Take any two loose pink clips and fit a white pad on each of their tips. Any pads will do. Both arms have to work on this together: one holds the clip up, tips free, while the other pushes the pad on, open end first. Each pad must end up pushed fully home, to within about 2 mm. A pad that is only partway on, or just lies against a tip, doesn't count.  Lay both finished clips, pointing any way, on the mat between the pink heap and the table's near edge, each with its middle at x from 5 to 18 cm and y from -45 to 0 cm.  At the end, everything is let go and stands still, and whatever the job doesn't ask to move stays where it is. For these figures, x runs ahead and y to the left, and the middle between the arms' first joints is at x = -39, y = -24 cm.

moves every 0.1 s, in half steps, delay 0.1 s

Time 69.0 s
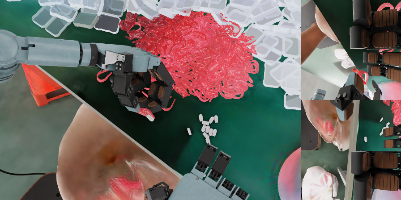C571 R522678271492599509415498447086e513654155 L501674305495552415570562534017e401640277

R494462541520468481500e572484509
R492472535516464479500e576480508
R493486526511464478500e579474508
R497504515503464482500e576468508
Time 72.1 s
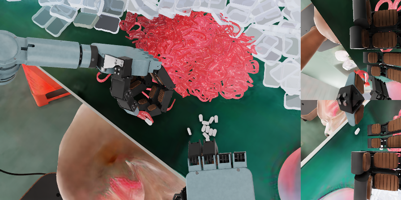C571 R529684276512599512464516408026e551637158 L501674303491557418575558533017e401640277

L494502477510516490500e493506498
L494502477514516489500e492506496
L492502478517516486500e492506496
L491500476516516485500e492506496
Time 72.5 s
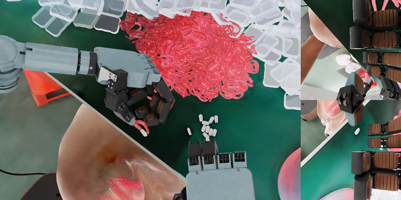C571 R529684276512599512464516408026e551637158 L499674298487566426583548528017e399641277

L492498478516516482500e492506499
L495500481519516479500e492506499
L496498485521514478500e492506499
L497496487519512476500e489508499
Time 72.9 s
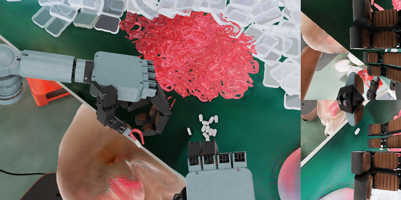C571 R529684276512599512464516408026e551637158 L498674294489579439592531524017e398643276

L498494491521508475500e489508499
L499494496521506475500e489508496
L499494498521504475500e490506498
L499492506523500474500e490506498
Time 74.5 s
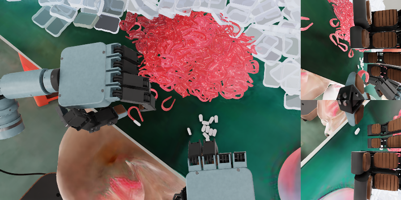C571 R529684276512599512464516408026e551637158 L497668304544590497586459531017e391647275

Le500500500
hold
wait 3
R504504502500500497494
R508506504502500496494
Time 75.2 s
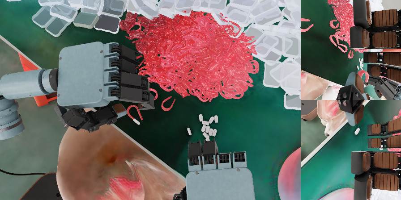C571 R529684276512599512464516408026e551637158 L497668305545589497585458531017e391647275

R511504504
R511504504500500497500
R508504504
R507504502500500497500
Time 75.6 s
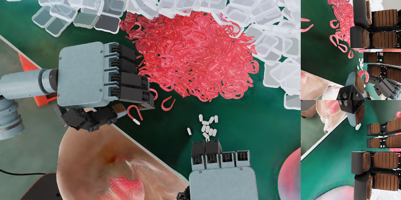C571 R531685276514598513464517408022e552637159 L497668305545589497585458531017e391647275

R507504502
R505502503499500498500
R505502503
R501504502
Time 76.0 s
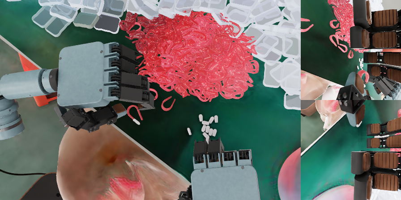C571 R532686277515598513464517408022e552636160 L497668305545589497585458531017e391647275

R500504500
R500504500
R500506500
R500504500
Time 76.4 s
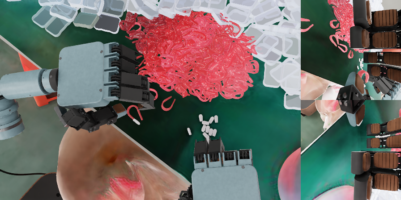C571 R532686277515598512464517408022e552636160 L497668305545589497585458531017e391647275

R500504500
R500504500
R500504500
R500506500
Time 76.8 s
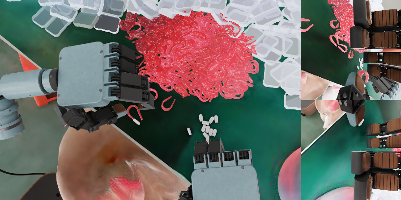C571 R532687277515598512464517408022e551636161 L497668305545589497585458531017e391647275

R500506500
R500504500
R500504500
hold
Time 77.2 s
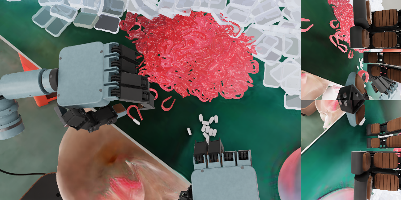C571 R532688277515598513464517408022e551637161 L497668305545589497585458531017e391647275

hold
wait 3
R500502500502500499492
R499504498502500499492
R499504498
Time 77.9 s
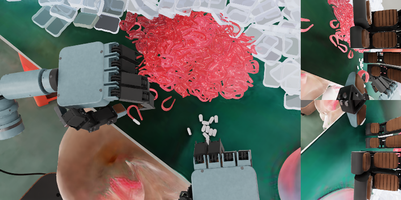C571 R533688277516598513464518408015e551637161 L497668305545589497585458531017e391647275

R500504500
hold
hold
hold
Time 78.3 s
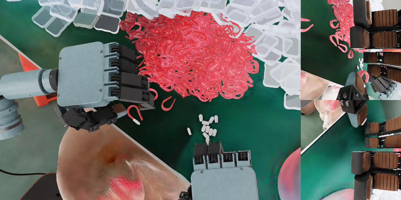C571 R533689277516598513464518408013e551637161 L497668305545589497585458531017e391647275

hold
R498502501
R500502500498502501500
hold
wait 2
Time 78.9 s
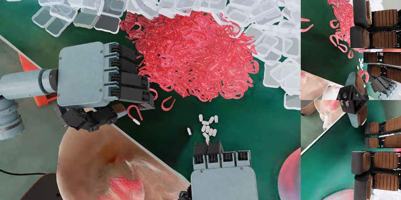C571 R532689277516598513464518409012e551637161 L497668305545589497585458531017e391647275

hold
R500502500
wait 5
R500502500500498500494
R500502500500498500494
hold
hold
hold
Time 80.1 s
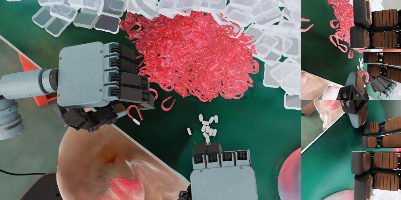C571 R532689278516598513464518408007e551637162 L497668305545589497585458531017e391647275

hold
R498478501
R498456501
R501468502
R500492500
hold
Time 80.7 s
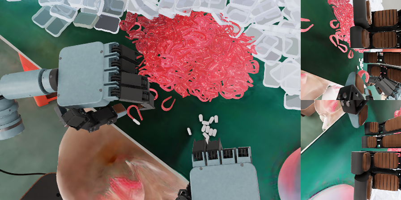C571 R531684278515598513465518408007e552636160 L497668305545589497585458531017e391647275

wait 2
R501498502e497502500
R501494504501502502500e497502503
R499490508502506506500e498502507
R499484514502506512500e498502510
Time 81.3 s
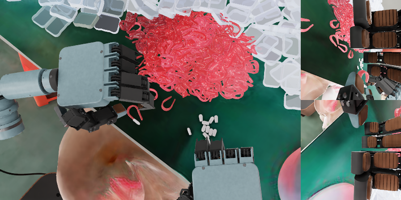C571 R533684278515598513463517409007e552636160 L497668305545589497585458531017e391647275

R497480518501506514500e496502511
R498476523503510516500e496502514
R496474524501510520500e495502517
R495474525501510523500e495500517
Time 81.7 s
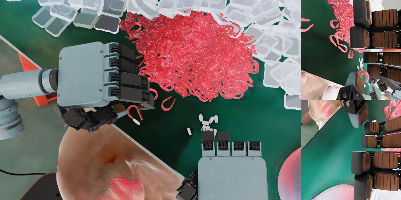C571 R532680282504599513455514412007e551637162 L497668305545589497585458531017e391647275

R499474527501512523500e495500519
R496474527500512526500e495500519
R495474525499512527500e494500521
R495478525497512528500e494500521
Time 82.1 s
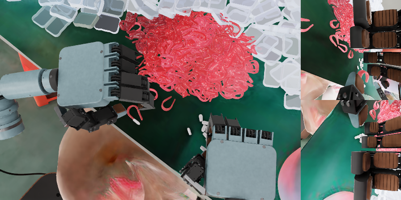C571 R532674287487598513445504416007e550637166 L497668305545589497585458531017e391647275

R490480526497512531500e492500522
R489484524494512531500e492500525
R485488523492510532500e492500525
R481492521492510532500e492498525
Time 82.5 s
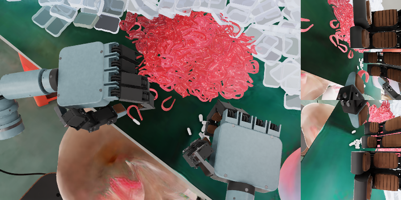C571 R531671292466593511438487422007e549636171 L497668305545589497585458531017e391647275

R478496518491508530500e492498522
R473498514490506532500e492498522
R469500512487506531500e492498522
R465502511488504530500e492498522
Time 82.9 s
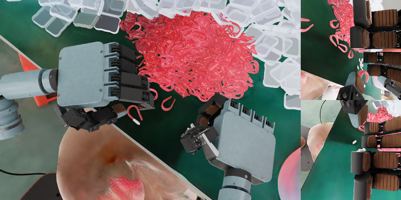C571 R526671295446584507439466428007e547636176 L497668305545589497585458531017e391647275

R462502510488502530500e492496519
R461504506486500527500e492496519
R458502503487500526500e493496516
R457502501489500524500e493496516
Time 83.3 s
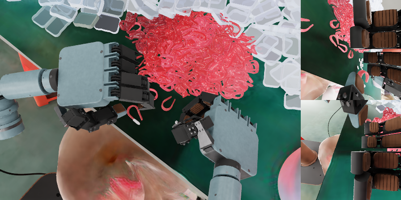C571 R518673297429570500447446434007e545635180 L497668305545589497585458531017e391647275

R459502500489498522500e494498515
R462502500491498520500e493498513
R463500499491498518500e494498512
R470500498491496515500e495498509
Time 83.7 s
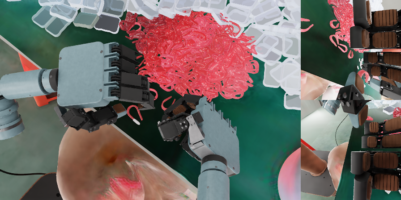C571 R509674296419558493458433439007e544635183 L497668305545589497585458531017e391647275

R474496500494498512500e496498508
R482496500496500508500e498498504
R489498499e498500501
R496496501e500500500
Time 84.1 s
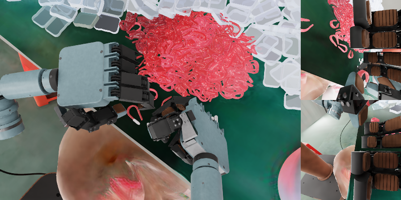C571 R505675296415551490464427442007e543634185 L497668305545589497585458531017e391647275

R498496501
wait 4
R497498503503500500500e496504498
R490494503507502502500e489512493
R487494503507502502500e488514494
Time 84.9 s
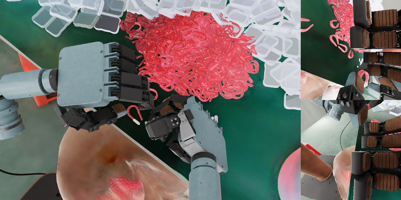C571 R504673296414551491464428440007e543634185 L497668305545589497585458531017e391647275

R493498501e493506498
hold
hold
hold
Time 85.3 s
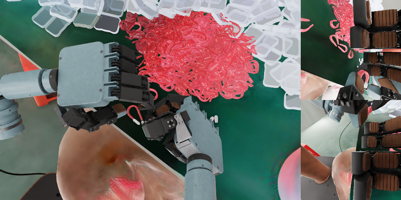C571 R502673296414551492464429439007e542636184 L497668305545589497585458531017e391647275

hold
R500498503
R499498506
R498498504
R498498504
R501500504
hold
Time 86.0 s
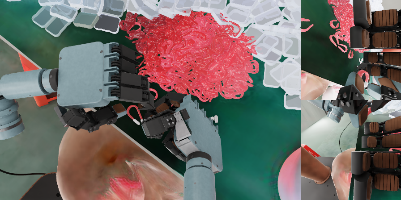C571 R502673297414550492464429439007e541636185 L497668305545589497585458531017e391647275

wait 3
R497498500
R494498499
hold
hold
